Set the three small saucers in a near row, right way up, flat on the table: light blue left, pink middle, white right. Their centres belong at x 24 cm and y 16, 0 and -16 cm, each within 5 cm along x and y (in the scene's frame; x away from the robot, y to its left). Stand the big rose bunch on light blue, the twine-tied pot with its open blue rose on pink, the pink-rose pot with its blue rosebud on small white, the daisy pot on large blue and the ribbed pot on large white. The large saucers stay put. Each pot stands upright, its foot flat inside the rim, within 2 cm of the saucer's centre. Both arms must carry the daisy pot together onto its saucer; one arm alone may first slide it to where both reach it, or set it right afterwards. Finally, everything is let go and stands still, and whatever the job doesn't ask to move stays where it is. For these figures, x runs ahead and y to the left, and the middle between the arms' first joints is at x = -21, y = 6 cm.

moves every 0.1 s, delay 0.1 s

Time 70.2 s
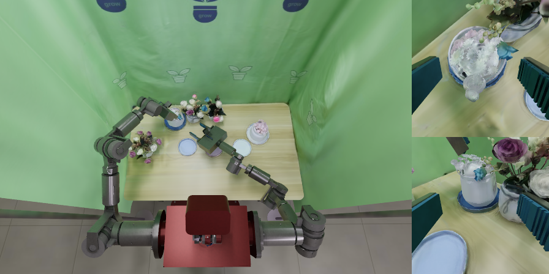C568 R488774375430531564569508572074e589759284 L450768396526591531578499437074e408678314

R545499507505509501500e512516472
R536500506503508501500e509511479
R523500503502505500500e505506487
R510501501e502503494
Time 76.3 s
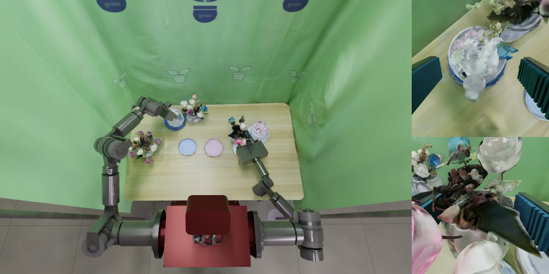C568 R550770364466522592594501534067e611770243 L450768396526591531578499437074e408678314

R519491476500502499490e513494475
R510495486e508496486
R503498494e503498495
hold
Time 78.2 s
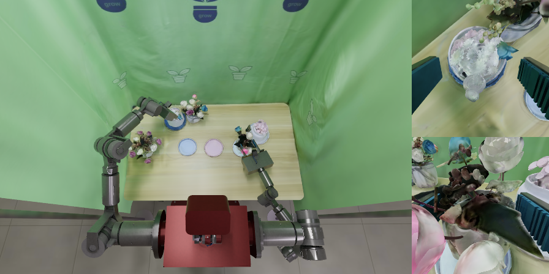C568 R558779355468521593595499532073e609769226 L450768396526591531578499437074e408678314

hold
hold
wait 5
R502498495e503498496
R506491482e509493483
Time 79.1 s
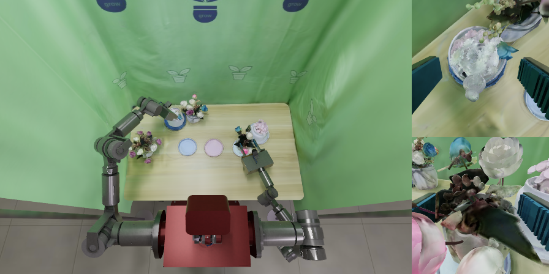C568 R558778355468520593595499532076e610769225 L450768396526591531578499437074e408678314

R510482468e514487471
R512478462e517482466
R510479467e516482470
R506486478e510487481
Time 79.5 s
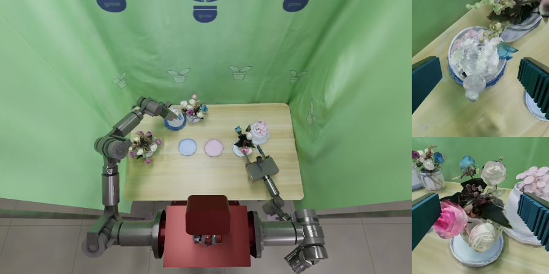C568 R561771344468520593595500533076e614765216 L450768396526591531578499437074e408678314

R503495491e505494491
hold
hold
hold
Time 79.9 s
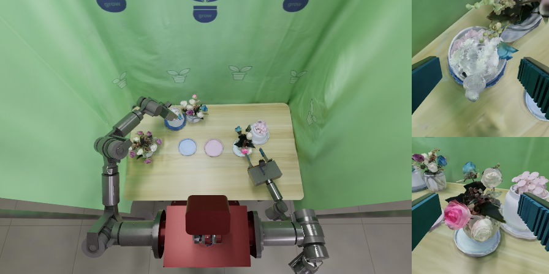C568 R563767338468520593595500532076e616762211 L450768396526591531578499437074e408678314

hold
R499510506e491504501
R494527516500501500500e474513505
R491531517e470513507
R494514509e484507504
R498502502
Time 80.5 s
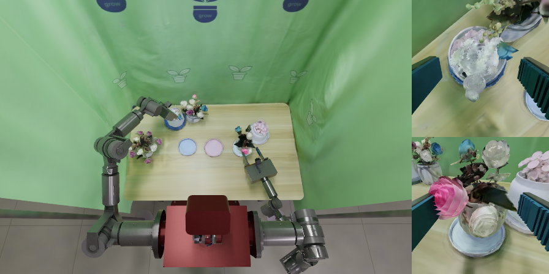C568 R561778343469521593595500531076e609765212 L450768396526591531578499437074e408678314

hold
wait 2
R497502508e500504509
R491505525e498511529
R487505539e497514544
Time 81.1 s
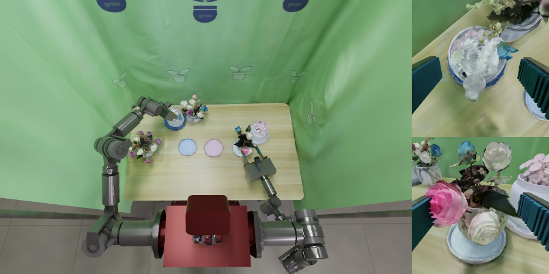C568 R559778347469520593595499532076e608767216 L450768396526591531578499437074e408678314

R489501533e497510538
R496498515e499504517
R499498503
hold
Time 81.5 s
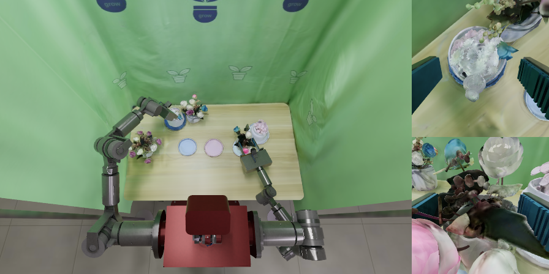C568 R556778357469520593595499532076e607770228 L450768396526591531578499437074e408678314

hold
hold
hold
R500500500500500500469
R500500500500500500469
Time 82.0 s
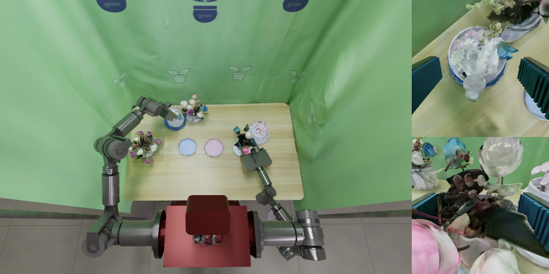C568 R556778357469520593595499532075e607770228 L450768396526591531578499437074e408678314

R500500500500500500472
R500500500500500500472
R500500500500500500472
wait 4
R500500500500500500514
hold
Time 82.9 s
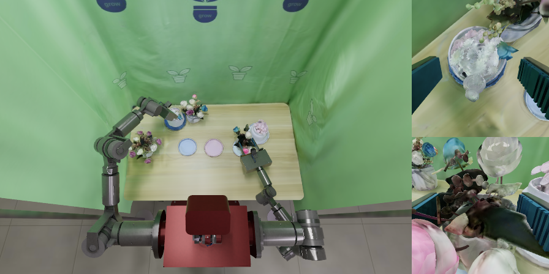C568 R556778357469520593595499532074e607770228 L450768396526591531578499437074e408678314

hold
hold
hold
hold
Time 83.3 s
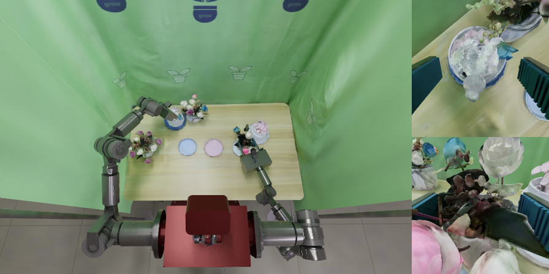C568 R556778357469520593595499532076e607770228 L450768396526591531578499437074e408678314

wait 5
R504499488e502497487
R511496465e504489462
R512496461e504486457
R507500481e502492480
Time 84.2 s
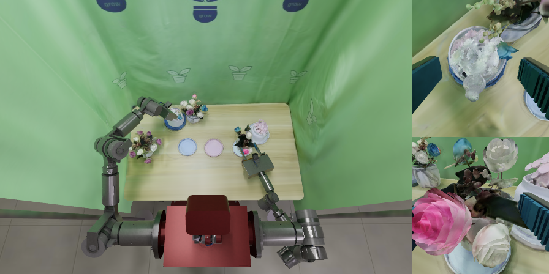C568 R558778348469520593595500532076e608768220 L450768396526591531578499437074e408678314

R502500496
hold
hold
hold
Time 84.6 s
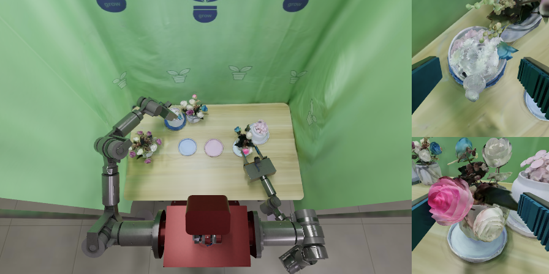C568 R560778345469521593595500531076e609766214 L450768396526591531578499437074e408678314

hold
Re500500500
R501499499e499500499
R501499499e498500498
Re498500499
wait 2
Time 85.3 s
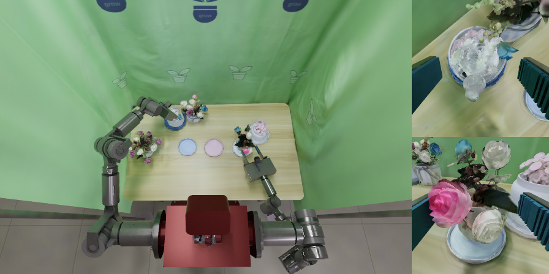C568 R560777345469520593595499531076e608767215 L450768396526591531578499437074e408678314

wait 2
R496502511e500505513
R489506532e497513536
R488504537e496513541
R494499519e498506521
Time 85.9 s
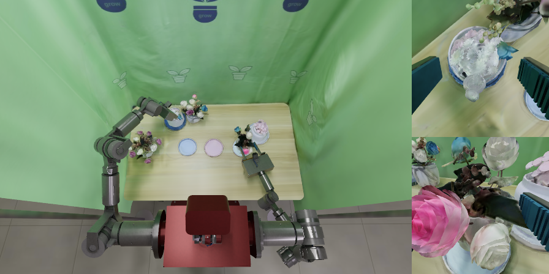C568 R558778351469520593595499532076e608769221 L450768396526591531578499437074e408678314

R499499504
hold
hold
hold
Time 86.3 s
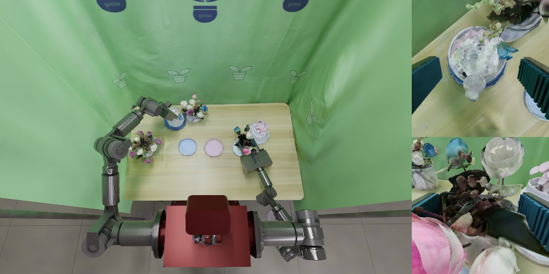C568 R556778356469520593595499532076e607770227 L450768396526591531578499437074e408678314

hold
R500500500500500500469
R500500500500500500469
R500500500500500500476
R500500500500500500476
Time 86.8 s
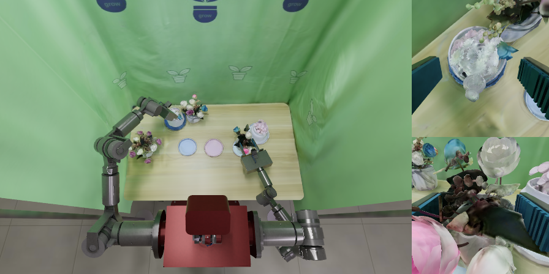C568 R557778356469519593595499531069e607770226 L450768396526591531578499437074e408678314

R500500500500500500476
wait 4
R499500496e499499497
R497499489e497498489
R497500488e496498488
R498500494e498499494
hold
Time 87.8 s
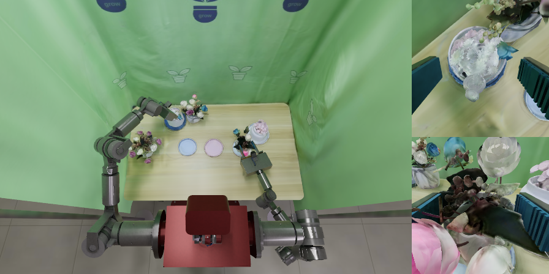C568 R556778353470520593595499531069e606770223 L450768396526591531578499437074e408678314

hold
hold
hold
R500500500500500500514
R500500500500500500507
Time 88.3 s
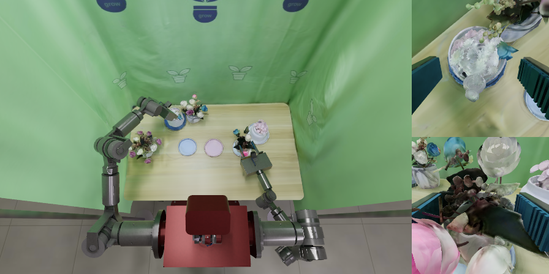C568 R556778352470520593595499531070e606770223 L450768396526591531578499437074e408678314

hold
hold
hold
hold
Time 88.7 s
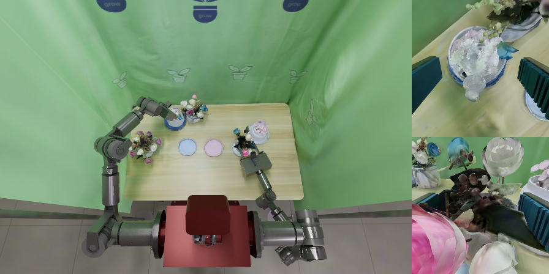C568 R556778352470520593595499531076e607769221 L450768396526591531578499437074e408678314

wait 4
R504495489e506496490
R512481465e516485468
R516470449e522475453
R512474459e516477462
R505489482e507489483
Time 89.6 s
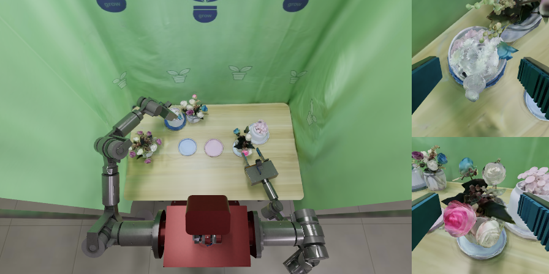C568 R560769338469520593595500532076e612763211 L450768396526591531578499437074e408678314

R502499496
hold
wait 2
R466510502498495504500e485510509
R400521502497485511500e458524527
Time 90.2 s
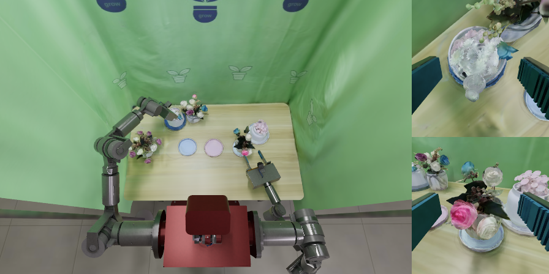C568 R561768335469520593595499532076e613761207 L450768396526591531578499437074e408678314

R384513499498483512500e452524531
R439500498500491506500e475511517
R487498500
hold
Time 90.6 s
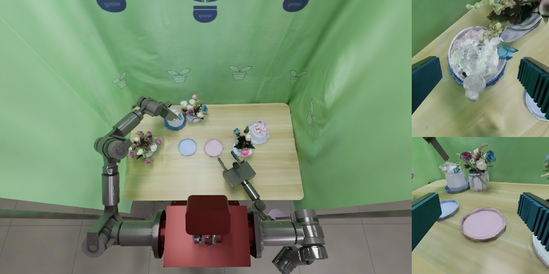C568 R526773335450518585587512548076e599769216 L450768396526591531578499437074e408678314

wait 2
R497500501e500501503
R489501505500498501500e499504511
R479501510500495501500e499507522
R471501515500493502500e498509533
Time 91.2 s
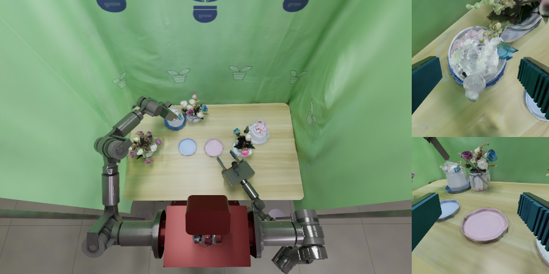C568 R523773336449518584586513550076e599770220 L450768396526591531578499437074e408678314

R464502519500491503500e497509543
R460501524500490502500e497507551
R460500528500490500500e496503558
R460499532500490499500e496498563
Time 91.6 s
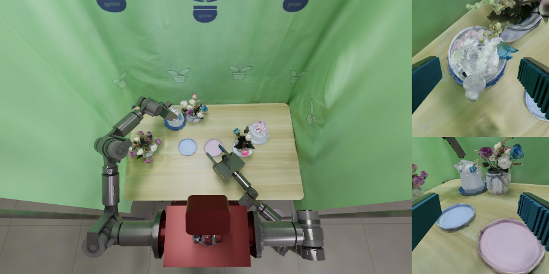C568 R507775345437517576578515561076e598772239 L450768396526591531578499437074e408678314

R465498536500491498500e495492565
R471496542501493496500e495485566
R478493545501495494500e495479564
R486488549502496494500e495473560
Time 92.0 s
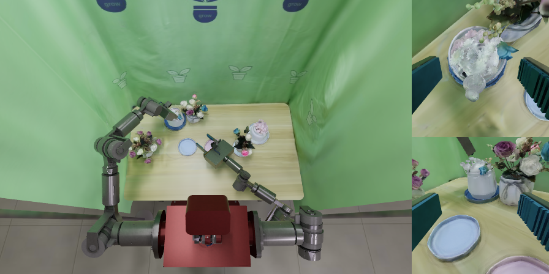C568 R493775361429520568571512570076e596768266 L450768396526591531578499437074e408678314

R494484552502498494500e496469556
R500479552502501494500e496467549
R505476551503502494500e496466543
R508475544503502495500e497469533
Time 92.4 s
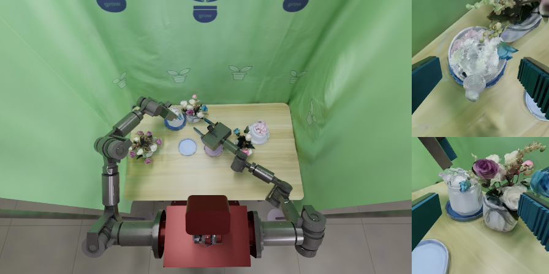C568 R491770380430525567570504571076e594757287 L450768396526591531578499437074e408678314

R509474538503503497500e497472526
R507479528502503498500e498479518
R504486516e499487510
R501495505e500496503
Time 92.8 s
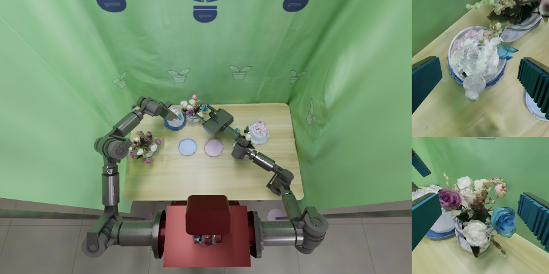C568 R495759397435526571573498568076e593745299 L450768396526591531578499437074e408678314

hold
hold
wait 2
R496507501499499500500e495500500
R489520502497498500500e487498502
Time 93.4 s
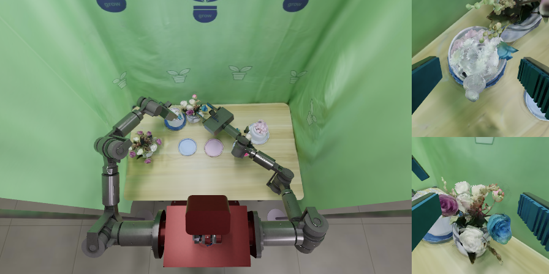C568 R495759398435526571573497568076e592744300 L450768396526591531578499437074e408678314

R488521502497499500500e486497502
R493508501e493498501
R498502500
hold
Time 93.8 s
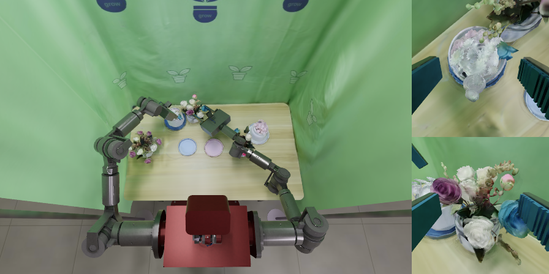C568 R491766399434529569572500569076e588743300 L450768396526591531578499437074e408678314

hold
hold
R499500501e499498502
R496502506e493496502
R493504511500501500500e484495502
